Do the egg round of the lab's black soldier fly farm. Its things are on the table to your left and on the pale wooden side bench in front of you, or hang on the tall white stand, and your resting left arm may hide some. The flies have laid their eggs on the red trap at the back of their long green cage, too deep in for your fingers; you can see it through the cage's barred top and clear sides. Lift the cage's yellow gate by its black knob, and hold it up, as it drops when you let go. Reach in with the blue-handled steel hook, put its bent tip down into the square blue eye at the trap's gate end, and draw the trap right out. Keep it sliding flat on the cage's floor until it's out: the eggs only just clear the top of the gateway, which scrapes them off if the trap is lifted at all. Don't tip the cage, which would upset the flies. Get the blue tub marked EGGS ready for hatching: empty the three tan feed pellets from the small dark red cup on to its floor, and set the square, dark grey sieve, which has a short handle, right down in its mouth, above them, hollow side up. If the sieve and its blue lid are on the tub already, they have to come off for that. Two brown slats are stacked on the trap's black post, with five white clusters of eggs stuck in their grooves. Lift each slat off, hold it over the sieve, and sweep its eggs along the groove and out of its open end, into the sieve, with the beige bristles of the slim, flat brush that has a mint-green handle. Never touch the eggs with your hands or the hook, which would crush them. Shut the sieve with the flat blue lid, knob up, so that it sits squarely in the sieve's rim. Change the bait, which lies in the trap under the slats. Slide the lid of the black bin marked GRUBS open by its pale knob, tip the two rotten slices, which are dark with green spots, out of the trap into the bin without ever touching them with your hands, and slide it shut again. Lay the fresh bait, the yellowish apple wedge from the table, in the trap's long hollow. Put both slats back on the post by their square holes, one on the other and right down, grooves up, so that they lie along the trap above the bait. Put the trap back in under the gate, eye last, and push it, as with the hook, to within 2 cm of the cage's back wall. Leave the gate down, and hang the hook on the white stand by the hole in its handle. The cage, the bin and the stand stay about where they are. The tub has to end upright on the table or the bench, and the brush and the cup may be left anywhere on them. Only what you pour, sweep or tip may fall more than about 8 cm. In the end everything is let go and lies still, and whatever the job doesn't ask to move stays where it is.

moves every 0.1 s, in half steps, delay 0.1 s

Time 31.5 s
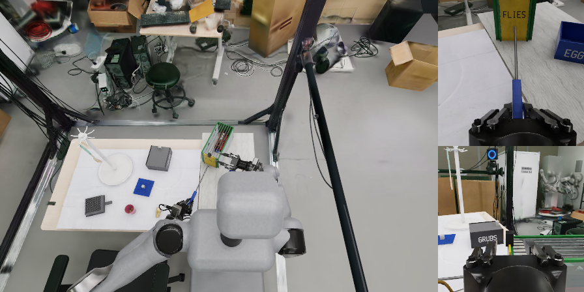C562 R491803389410517539540501592044e578807273 L456835338531568566591499459016e382740228

R471506513
R464508516e510496526
R458510519e515496528
R462514517
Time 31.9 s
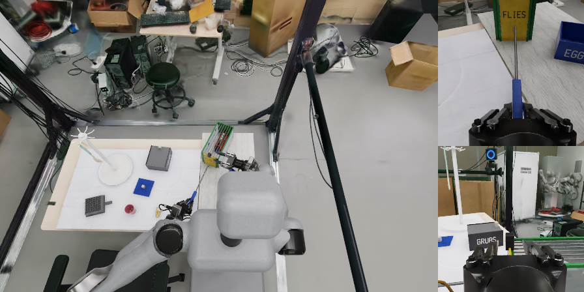C562 R484805392410517539540501592041e577808276 L456835338531568566591499459016e382740228

R463510515
R465508516
R476504511e516494521
R486502508e529492520
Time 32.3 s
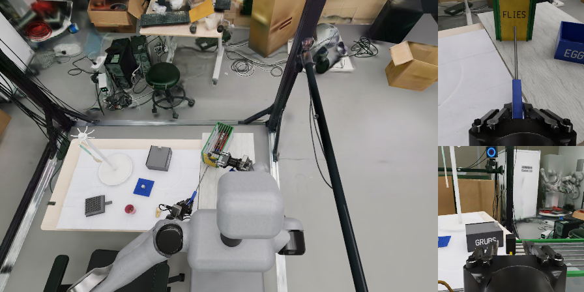C562 R477807394409516539540501592041e577807281 L456835338531568566591499459016e382740228

R495504502501500497467
R496500502500502500467
R500500500500500500477
R500500500500500500492
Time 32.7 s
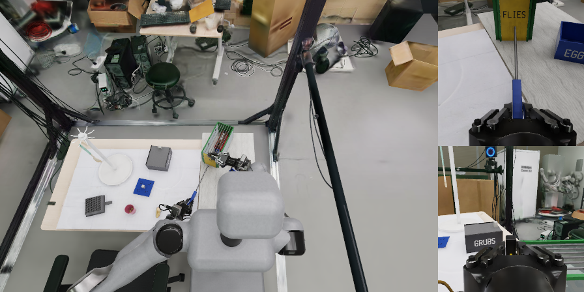C562 R477807395410517540540501592017e579807282 L456835338531568566591499459016e382740228

R500500500500500500492
R500500500500500500492
R500488500
R500476500
R500452500
R500436500e525490522
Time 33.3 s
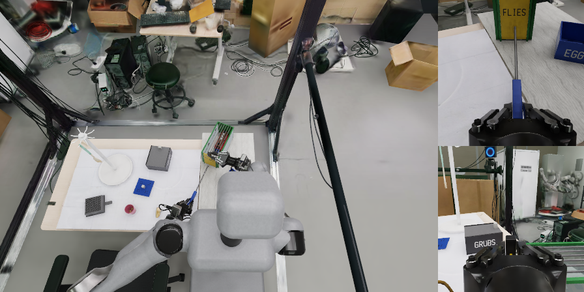C562 R477804395410518540540501591017e580806284 L456835338531568566591499459016e382740228

R500426500e530488528
R500428500
R500444500
R500456500
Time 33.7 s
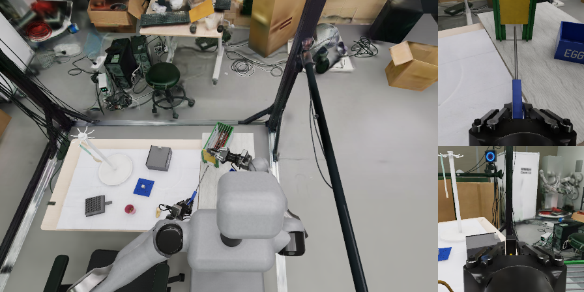C562 R477791395410517539540501592017e583805287 L456835338531568566591499459016e382740228

R500476500
R500488500e512494508
Re513494505
hold
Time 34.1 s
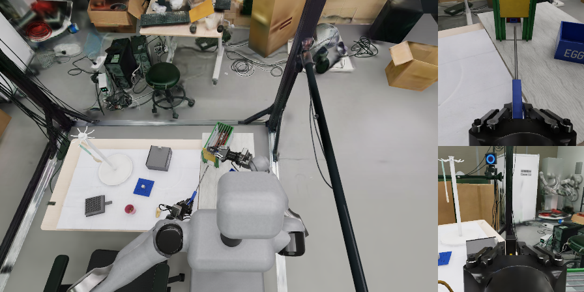C562 R477788395410517539540501592017e584804289 L456835338531568566591499459016e382740228

hold
hold
L505498511498500501490
L510496522496500502490
L520488544495500504490
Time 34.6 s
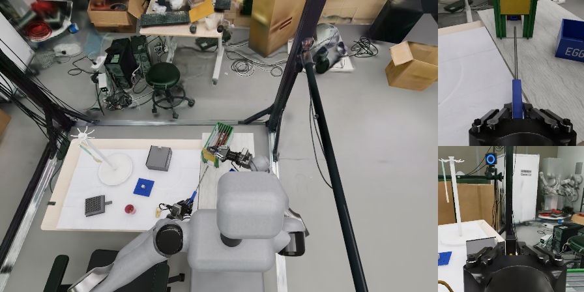C562 R477788395410517539540501592017e584804289 L456835340530570565591499459016e382745230

L528484557491500504490
L535480568
L535480572500500500490e493572576
L532492565e493564582
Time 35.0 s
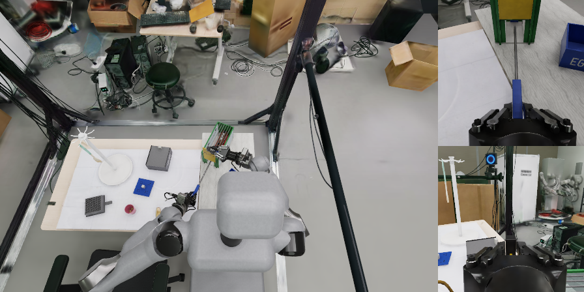C562 R477788395410517539540501592017e584804289 L461834350528575560592498460016e382758239

L528494566
L529498564
L530498566e512556569
L525496555e500532572
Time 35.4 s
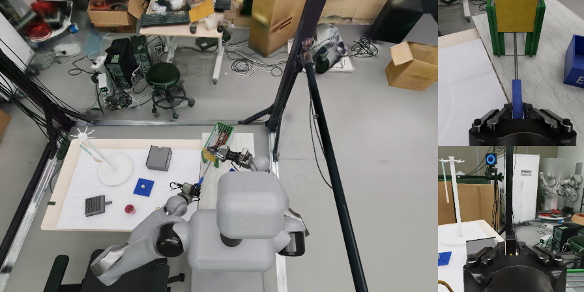C562 R477788395410517539540501592017e584804289 L467834362528575560592498460016e383770252

L518498545
L512500527
L510500517e488494541
L506502508e478478539
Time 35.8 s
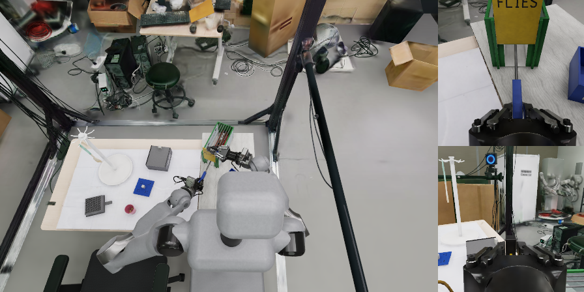C562 R477788395410517539540501592017e584804289 L469834368528574561592498460016e383773261

L500504504
L500512500
L500518500e485480524
L499520498e481476531
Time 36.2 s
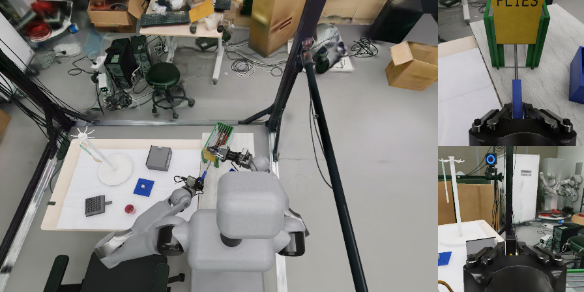C562 R477788395410517539540501592017e584804289 L470836369528574561592498460016e380770265

L497520499
L502516499
L502510499e490486522
L501502497e486476526
